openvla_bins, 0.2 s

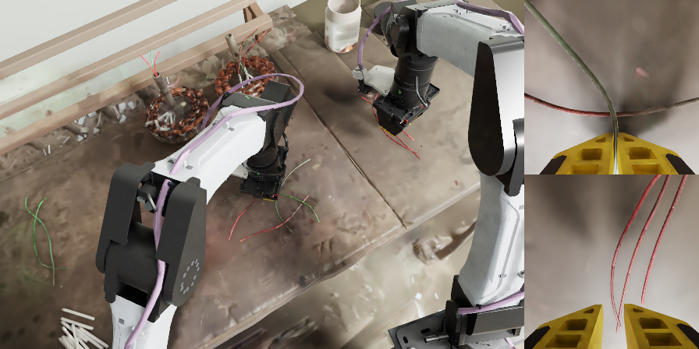R 259 -94 774, 10 49 86, 75 -61 26, 14. L 13 29 785, 11 46 88, 26 -87 43, 1. Camera 714, -10 -46 -88

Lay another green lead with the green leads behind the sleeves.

128 129 129 128 128 128 38 127 122 118 129 128 128 0
